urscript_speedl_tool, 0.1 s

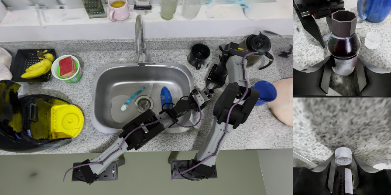R 342 827 347, 2 100 3, 87 0 -48, 32. L 301 816 278, 88 -2 48, 48 0 -88, 47. Camera 1001, -1 95 32, 100 1 0

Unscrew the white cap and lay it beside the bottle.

speedl(in_tool([0.005, -0.005, 0.002, 0.00, 0.00, 0.00]), a=5) # right
rq_move(255) # right
speedl(in_tool([0.000, 0.000, 0.000, 0.00, 0.00, 0.00]), a=5) # left
rq_move(248) # left
